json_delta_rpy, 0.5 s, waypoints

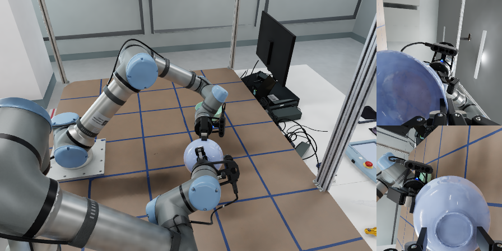R 508 3 233, 22 84 -49, 13 -53 -84, 63. L 533 101 249, -22 -93 28, 8 27 96, 3. Camera 315 -687 915, 16 79 -59, 98 -20 0

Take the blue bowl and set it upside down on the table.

{"right": {"position": {"x": 3.0, "y": 8.3, "z": -10.1}, "rotation": {"roll": 0.0, "pitch": -0.1, "yaw": -0.1}, "grip": 0.73}, "left": {"position": {"x": 0.0, "y": 0.0, "z": 0.2}, "rotation": {"roll": 0.0, "pitch": 0.1, "yaw": 0.0}, "grip": 0.00}}
